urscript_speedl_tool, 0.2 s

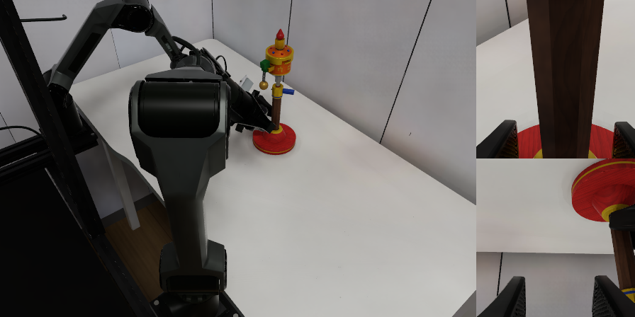R 40 500 637, 47 78 41, -65 -1 76, 33. L 95 628 808, 93 25 -28, -29 3 -96, 46. Camera 702, 0 69 72, 100 0 0

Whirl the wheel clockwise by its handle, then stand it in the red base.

speedl(in_tool([0.000, 0.000, 0.000, 0.00, 0.00, 0.00]), a=5) # right
rq_move(170) # right
speedl(in_tool([0.001, 0.000, 0.014, 0.00, 0.00, 0.00]), a=5) # left
rq_move(141) # left
